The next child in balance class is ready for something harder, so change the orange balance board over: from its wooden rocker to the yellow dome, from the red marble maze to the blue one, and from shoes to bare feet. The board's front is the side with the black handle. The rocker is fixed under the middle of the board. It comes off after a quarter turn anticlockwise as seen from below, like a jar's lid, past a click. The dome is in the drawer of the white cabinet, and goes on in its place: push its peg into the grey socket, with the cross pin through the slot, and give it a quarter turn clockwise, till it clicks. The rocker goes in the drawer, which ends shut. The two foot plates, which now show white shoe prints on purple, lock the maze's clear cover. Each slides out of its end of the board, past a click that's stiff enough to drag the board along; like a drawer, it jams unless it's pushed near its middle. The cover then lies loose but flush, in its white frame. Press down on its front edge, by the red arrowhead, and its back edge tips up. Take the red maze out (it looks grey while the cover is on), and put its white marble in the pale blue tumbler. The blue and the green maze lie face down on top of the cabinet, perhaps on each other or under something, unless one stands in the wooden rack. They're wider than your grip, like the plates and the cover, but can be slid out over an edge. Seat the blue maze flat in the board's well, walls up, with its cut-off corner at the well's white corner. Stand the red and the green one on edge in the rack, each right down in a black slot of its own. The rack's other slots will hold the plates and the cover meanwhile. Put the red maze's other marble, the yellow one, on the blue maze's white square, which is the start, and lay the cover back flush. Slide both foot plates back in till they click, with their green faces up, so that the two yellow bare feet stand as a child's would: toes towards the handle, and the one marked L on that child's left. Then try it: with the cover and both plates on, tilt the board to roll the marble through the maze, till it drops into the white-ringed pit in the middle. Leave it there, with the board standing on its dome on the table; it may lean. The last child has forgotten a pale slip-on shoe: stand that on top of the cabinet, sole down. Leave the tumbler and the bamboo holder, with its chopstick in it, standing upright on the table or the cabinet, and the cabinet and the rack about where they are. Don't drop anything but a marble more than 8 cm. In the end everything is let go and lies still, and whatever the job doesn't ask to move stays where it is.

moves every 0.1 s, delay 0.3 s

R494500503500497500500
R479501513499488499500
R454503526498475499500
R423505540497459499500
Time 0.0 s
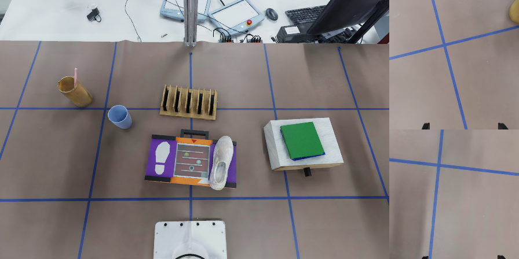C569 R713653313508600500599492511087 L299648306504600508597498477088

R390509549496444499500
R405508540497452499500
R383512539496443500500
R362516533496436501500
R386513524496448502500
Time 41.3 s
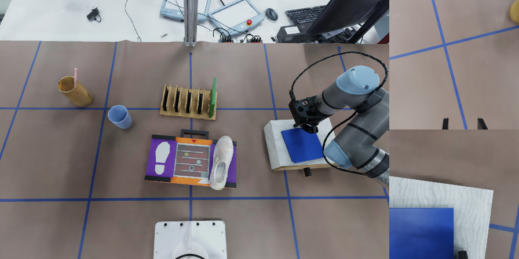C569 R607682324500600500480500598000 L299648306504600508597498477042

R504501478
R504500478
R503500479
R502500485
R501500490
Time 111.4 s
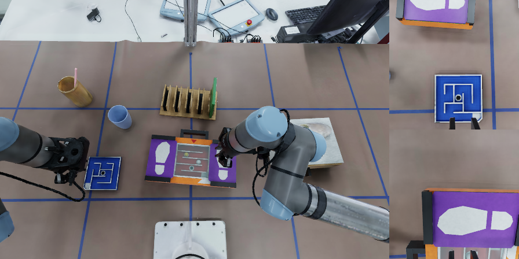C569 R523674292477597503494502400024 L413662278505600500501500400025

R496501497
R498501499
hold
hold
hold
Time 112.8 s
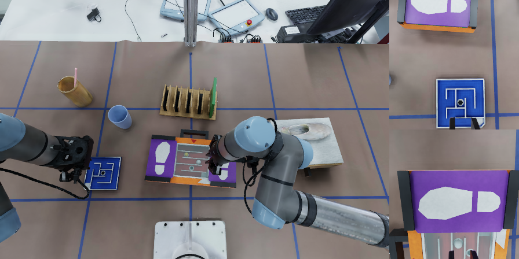C569 R516676288474597502492500400024 L416664280507600500500500400025

L613533558500502489500
L625526560499503488500
L602518548499502490500
L614511550499503489500
L618503549500503489500
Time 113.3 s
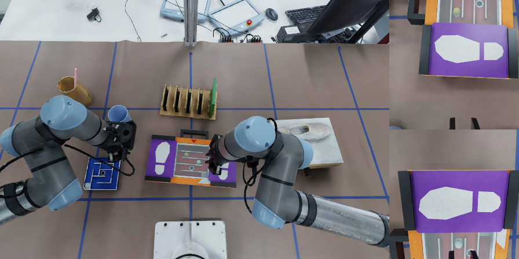C569 R516675288474597502492500400024 L446677297518598500498500400025

L621497547500503489500
L594495536500502492500
L583492530500502493500
L561492522500501495500
L541494515500501497500
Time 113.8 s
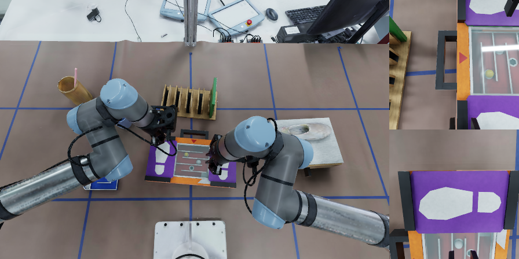C569 R516676288474597502492500400024 L480681313529596498495500400025

L525496509
L513497505
L506498503
L503499502
L502499502
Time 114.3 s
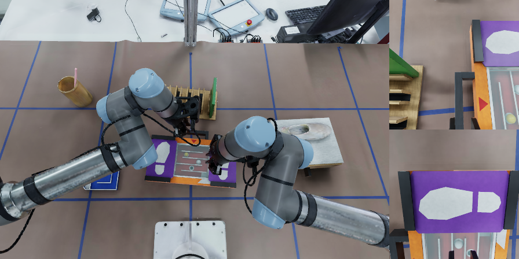C569 R516675288474597502492500400024 L497679319533594498493500400025

hold
hold
hold
hold
hold
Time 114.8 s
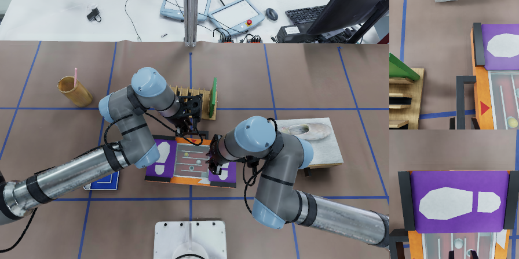C569 R516675288474597502492500400024 L499679319534594498493500400025

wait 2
L501505499
L503509499
L504513499500499500500
L506516498
L508518497
L508518497
L508518497
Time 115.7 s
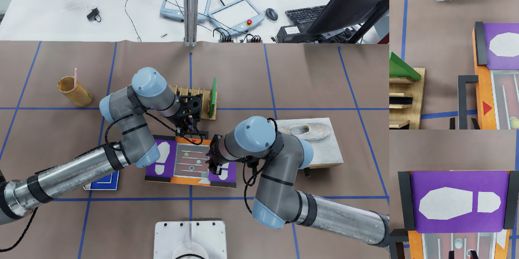C569 R516675288474597502492500400024 L499680320534594498493500400025

L508517497
L507516498
L507515498
L506514498
L506513498
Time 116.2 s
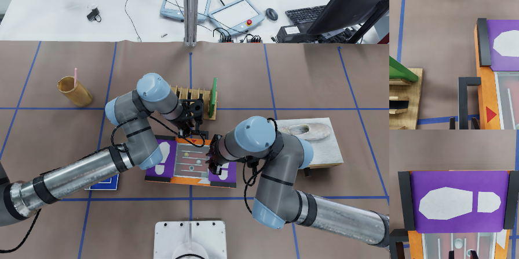C569 R516675288474597502492500400024 L501685320534594498494500400025

L505511498
L504510498
L504509498
L504508498
L504507498
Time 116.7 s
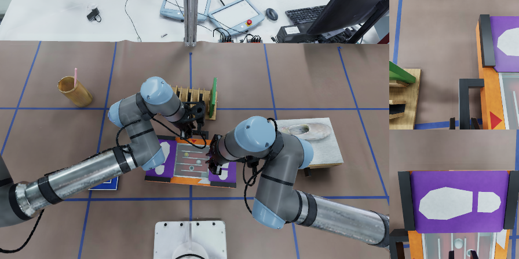C569 R516675288474597502492500400024 L503689320534594498494500400025

L504507498
L503506498
L503506498
L503506497
L503505497
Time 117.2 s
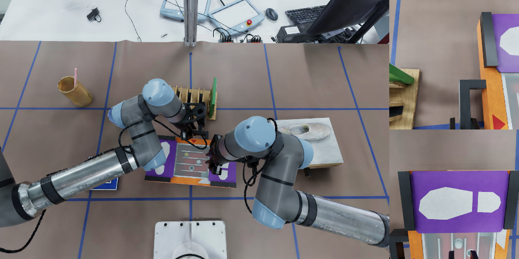C569 R516675288474597502492500400024 L503691320534594498494500400025

L503505497
L503505498
L503505498
L503505498
L503505498
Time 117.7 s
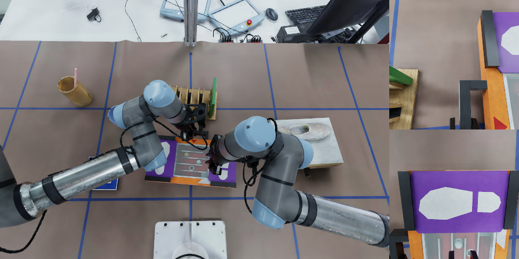C569 R516675288474597502492500400024 L504693320534594498494500400025

L502505498
L502505498
L502505498
L502504498
L502503498
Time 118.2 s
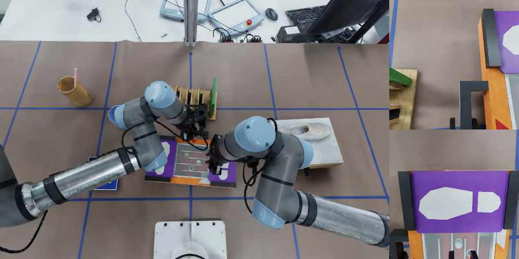C569 R516675288474597502492500400024 L504694320534594498494500400025

L502502498500499500475
L502501498500499500475
L502501498500499500475
L501500498
L501500499500500500485
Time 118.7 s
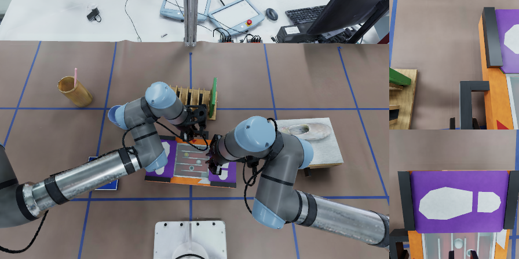C569 R516675288474597502492500400024 L504695320534594498494500400025

L501500499500500500485
L500500499500500500485
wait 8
R499506500
R497511501
R496515501
R495519502
R494521502500500501500
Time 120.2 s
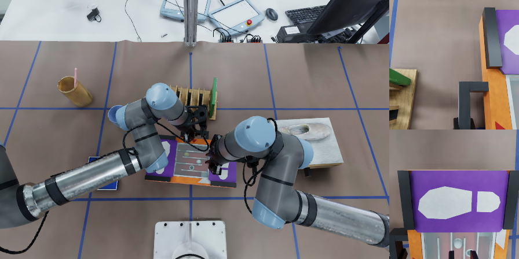C569 R516676288474597502492500400025 L505695320534594499495501400016

R494521502
R494522502
R494523502
R495518502
R497517501
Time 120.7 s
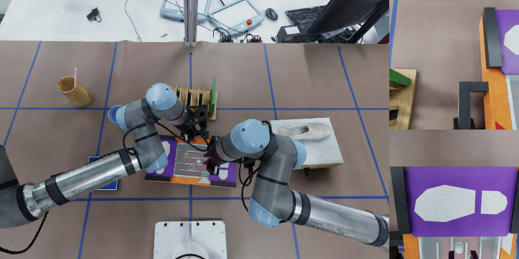C569 R515681288474596502492500400025 L505695320534594499495501400016

R498516501
R505512500
R512508499
R514505499
R519504498
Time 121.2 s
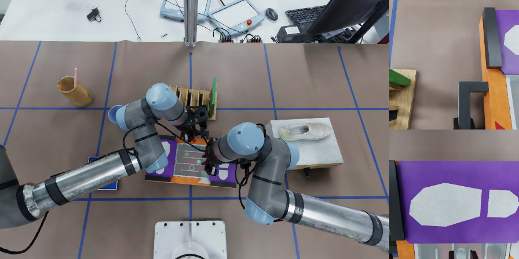C569 R513687289473596502492500400025 L505695319534594499495501400016

R520501498
R519501499
R522501499
R523501499
R521500499
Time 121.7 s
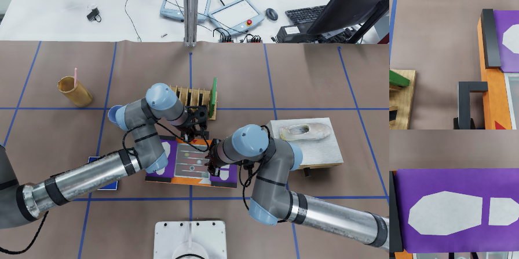C569 R517688288473596502492500400025 L505695319534594499495500400016

R516500499
R510500500
R504492501
R499485501
R508465500500500500505
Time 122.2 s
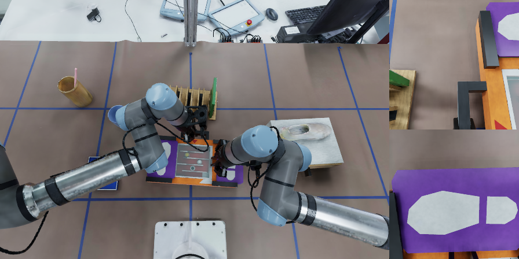C569 R523688288473596502492500400025 L505695319534594499495500400016

R518446499500500500505
R527431499500500500510
R536422498500500500510
R530437498500500500506
R522456498500500500505
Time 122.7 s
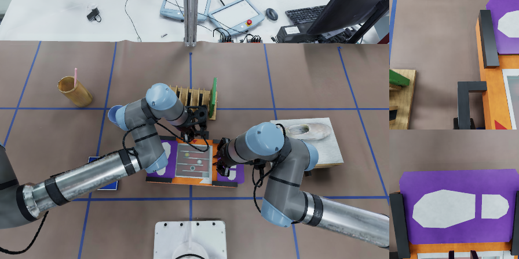C569 R525681288473596502492500400026 L505695319534594499495500400016

R513474499
R507487500
R504494500
R502497500
hold
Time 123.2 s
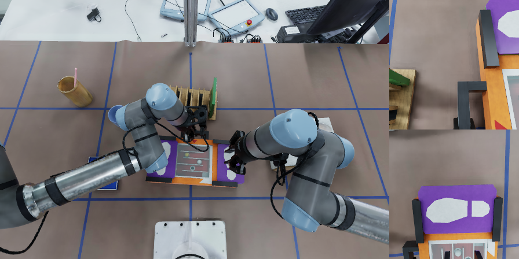C569 R532665287473596502493500400035 L505695319534594499495500400016

hold
R499502501
R499503501
R499503501
R499502501
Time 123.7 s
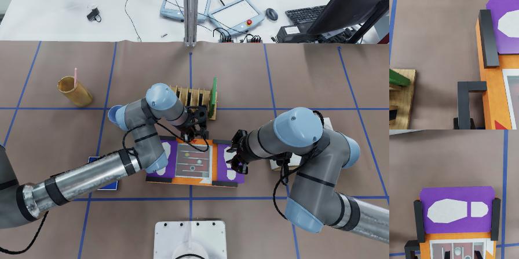C569 R533663287473596502492500400035 L505695319534594499495500400016

hold
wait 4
R500500499505479499500
R500500499511457499500
R500500499517437498500
R500500499521424498500
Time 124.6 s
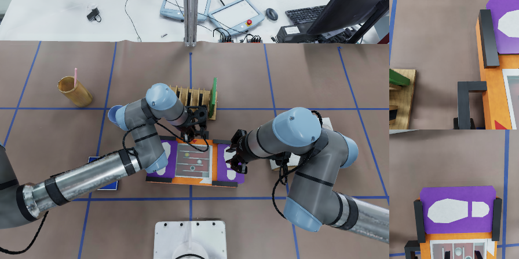C569 R533664288473596502493500400035 L505695319534594499495500400016

R500500500523417498500
R500500500524414498500
R500500499524412498500
R500500499524411498500
R501500499525409498500
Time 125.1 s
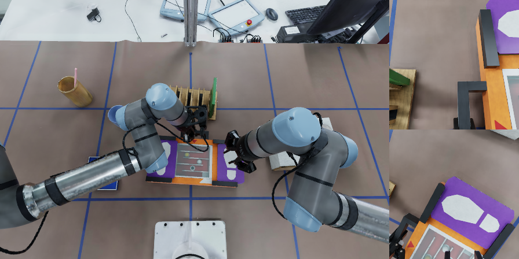C569 R533664287473596502544514411035 L505695319534594499495500400016

R501500499525407498500
R501500500526405498500
R501500500526404498500
R501500500527402498500
R501500500528400498500
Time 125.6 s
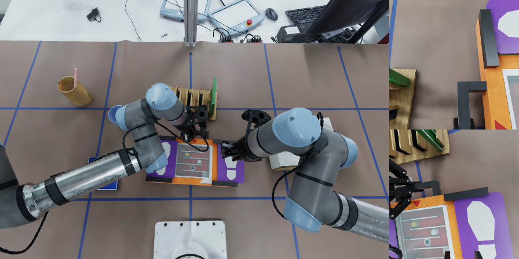C569 R532664287473596502596527488035 L505695319534594499495500400016

R501500500528399498500
R501500500529397498500
R501500500529395498500
R501500500530394497500
R501501500524413498500
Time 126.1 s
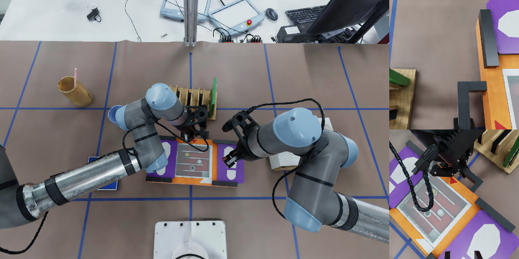C569 R532664287473596502570518569035 L505695319534594499495500400016

R501501501519433498500
R501501501513452499500
R501501501508471499500
R501500500504484499500
R501500500502492500500
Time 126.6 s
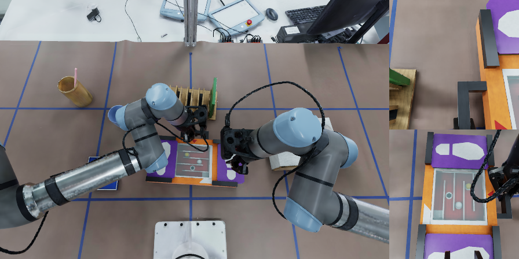C569 R532664287473596502496497600035 L505695319534594499495500400016

R500500501501496500500
R498501501502497501500
R494503503504495503500
R489506504506493505500
R484508504509490507500
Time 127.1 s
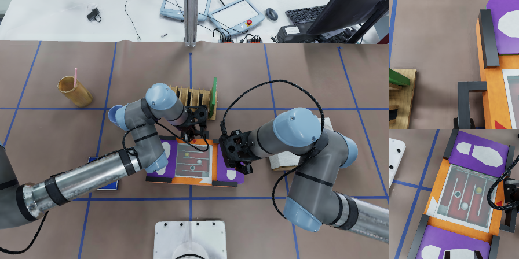C569 R533664287473596502477492597035 L505695319534594499495500400016

R480510504512487509500
R476511504514485511500
R473511503517483513500
R470510502519481515500
R469508501521480516500
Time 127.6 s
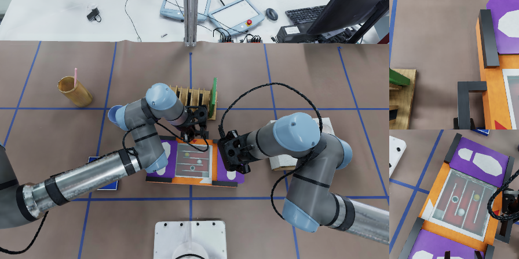C569 R529665288467594506469483593035 L505695319534594499495500400016

R469505499523480518500
R471502497525480519500
R474499494527481520500
R478495492528482521500
R482491489528484522500
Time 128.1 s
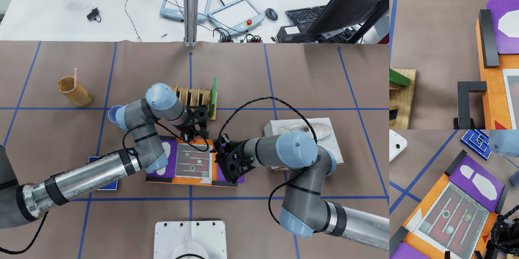C569 R521668289453587515456462582035 L505695319534594499495500400016

R488488487529485522500
R495484485529488522500
R503481484528490522500
R511479484527492522500
R518477483526494522500
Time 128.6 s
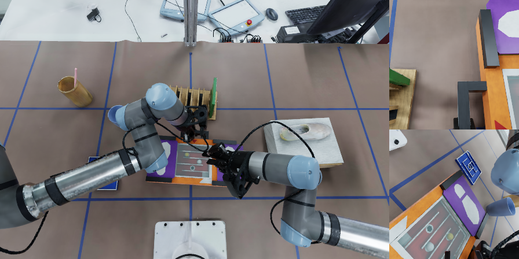C569 R513667287431568526454432557035 L505695319534594499495500400016

R525477484525497522500
R532476484523499521500
R537477486521501520500
R541478487519502518500
R544480489517503517500
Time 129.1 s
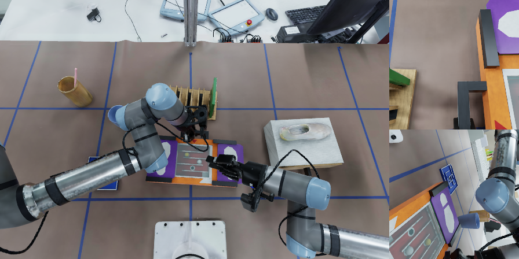C569 R515661283415541534468410530035 L505695319534594499495500400016

R544483490515504515500
R543485492512505514500
R541488493510505512500
R536490495508504510500
R530493496506504508500
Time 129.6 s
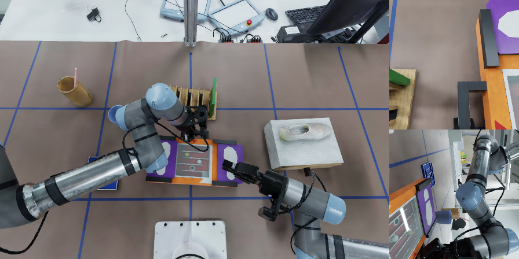C569 R527653279410514542489401508035 L505695319534594499495500400016

R522495497504503506500
R514497498502502504500
R509499499
R505500499
R503501499
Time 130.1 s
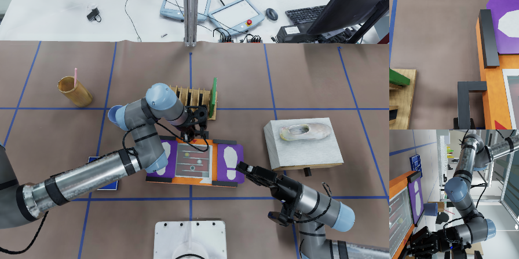C569 R537650278411501546498400500035 L505695319534594499495500400016

hold
hold
hold
L500490500
L500480500
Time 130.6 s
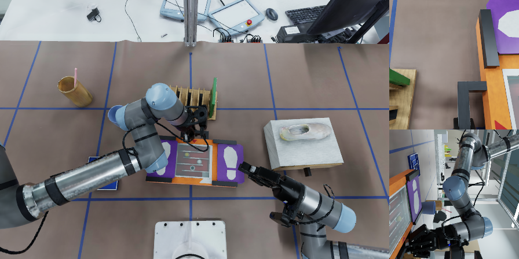C569 R539650278412499547500400498035 L505695319534594499495500400016

L501469501500502500490
L500461503499503500490
L501457506499507500490
L501456508498509499490
L502454512498513499490
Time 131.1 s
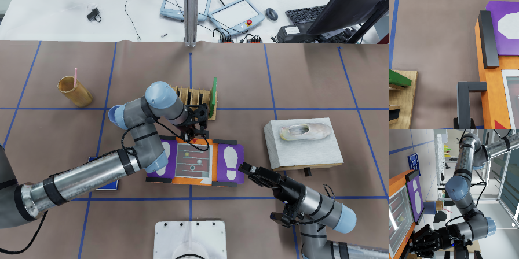C569 R539650277412499547501400499035 L505692319533594499495500400016

L502453514497515498490
L502452516497518498490
L502451517496519498490
L502450517496519498490
L502451518496520498490
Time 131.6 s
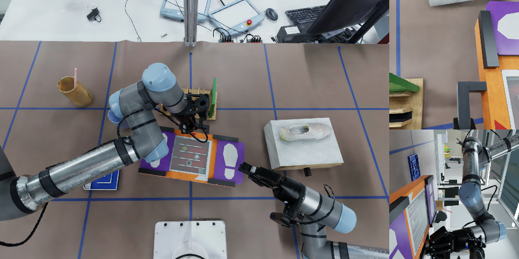C569 R539650277412499547501400499035 L504679322533594493485498401016

L501452518496520499490
L501452518496520499490
L501462514497515499490
L502473510498510499490
L502484506499506499490
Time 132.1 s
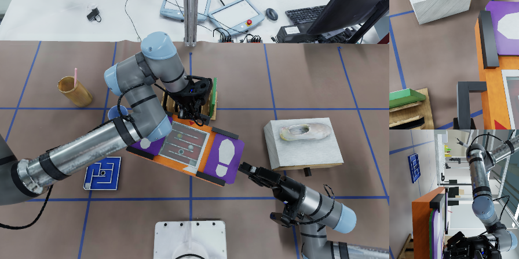C569 R539650277412499547500400499035 L505665327532593483465495407016

L501491503
L501495502
L501497501
L501498501
hold
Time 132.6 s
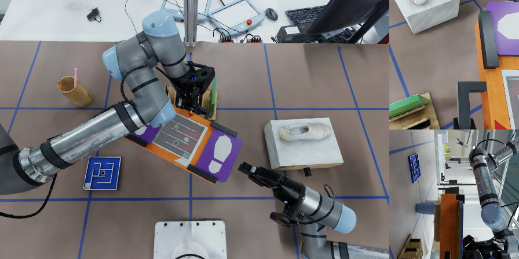C569 R539650277412499547500400499035 L505658329530593477455493411016

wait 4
R497499503499500500500
R494498506498500500500
R490498509
R488497511498500500500
R486498511
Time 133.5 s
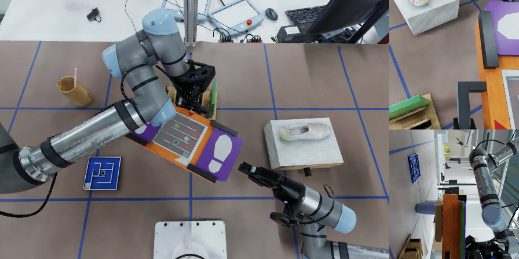C569 R539650278412499547501400499035 L505657330531592477455493411016

R485498510
R485499509
R485501509
R485502509
R484502509
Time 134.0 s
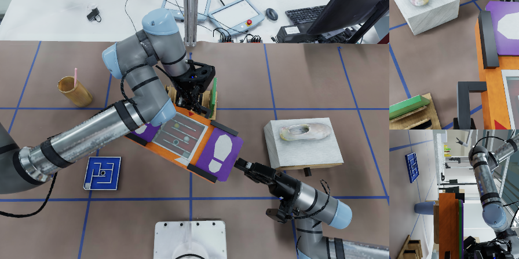C569 R536649280412500547501400501035 L505657330531592477455493411016

R488502507
R492502505
R496502503499500500465
R498501502499500500465
R499501501499500500465
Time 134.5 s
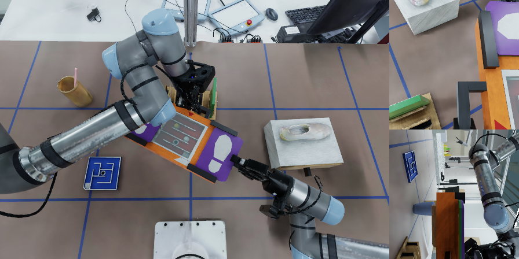C569 R531649283412500547501400501035 L505658330530593477455493411016

hold
R501501499500500500475
R501500499500500500489
R501500499500500500492
R501500499500500500492
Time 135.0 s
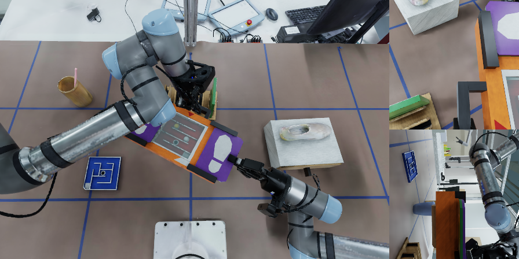C569 R530649284412500547501400502010 L505658330530593477455493411016

R501500499500500500492
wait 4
R505499497
R510499494
R515499492
R514500492
R515500492
R517500491
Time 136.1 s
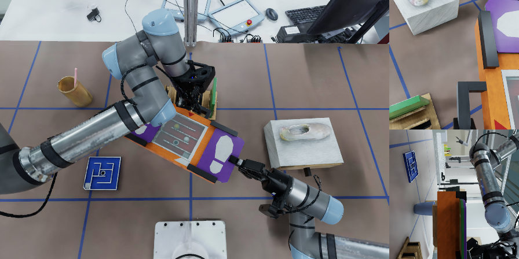C569 R531649283412500547501400502007 L505658330531592477455493411016

R518500490
R516499492
R516499491
R516499492
R517500491
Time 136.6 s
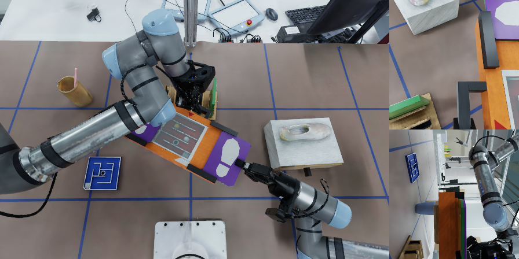C569 R536649280412500547501400502007 L505658330530592477455493411016

R516500492
R515500492
R514500493
R513499493
R512499494
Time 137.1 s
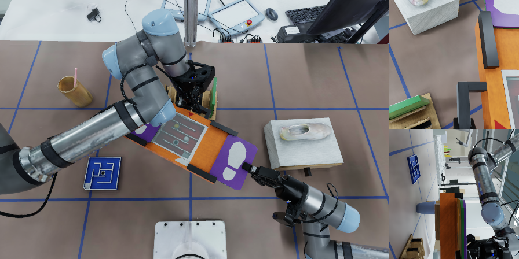C569 R541649277412500547501400502007 L505658330530592477455493411016

R511499494
R510500495
R509500496
R508500497
R507500497
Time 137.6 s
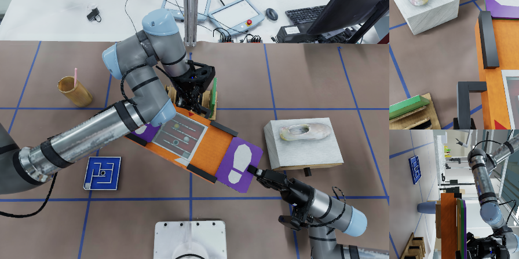C569 R544649276412500547501400502007 L505658330530592477455493411016

R506500497
R506500497
R505500497
R505500498
R505500498
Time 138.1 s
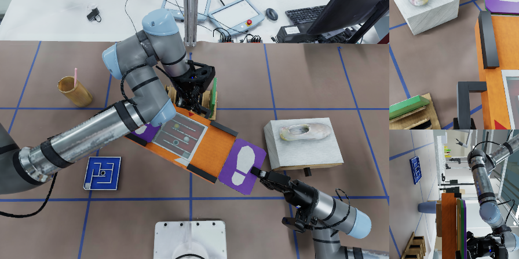C569 R547649274412500547501400502007 L505658330530592477455493411016

R504499498
R504499498
R504499499
R504500499
R504500499
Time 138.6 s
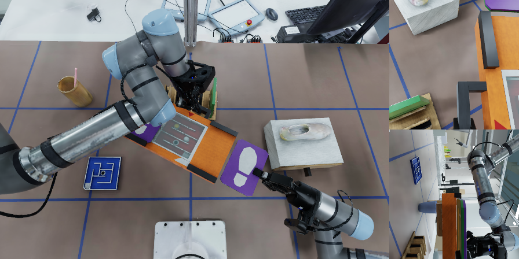C569 R549649273412500547501400502007 L505658330530592477455493411016

R504500499
R504500498
R504500498
R503500498
R503500499
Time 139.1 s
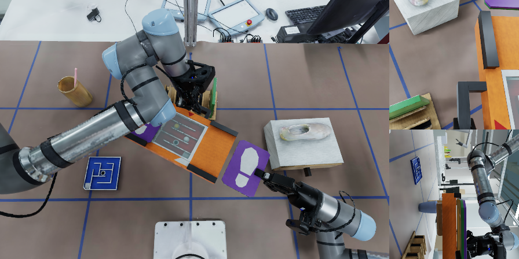C569 R550649273412500547501400502007 L505658330530592477455493411016

hold
hold
R500500500481500511492
R500500500461500521492
R500500500442500532492
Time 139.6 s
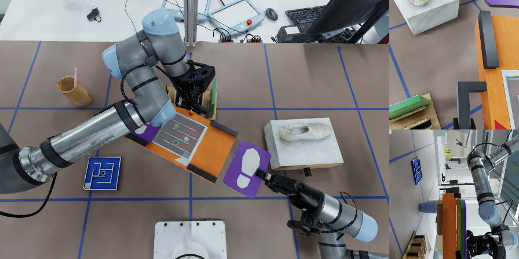C569 R551649272412500547501400502007 L505658330530592477455493411016

R500500500430500538492
R500500500423500542492
R500500501420500544492
R500500501418500545492
R500500501416500546492
